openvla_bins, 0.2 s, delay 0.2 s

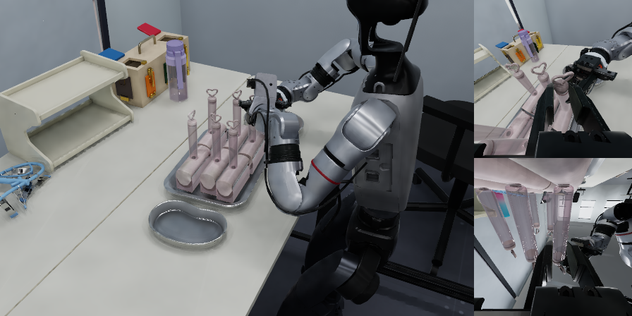R 41 -102 1170, -61 47 -64, 79 35 -50, 20. L 38 -126 1142, -18 -31 93, 97 9 22, 21. Camera 735, 0 -81 -58

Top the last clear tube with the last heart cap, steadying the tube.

128 128 128 128 128 128 26 127 129 129 119 139 114 31
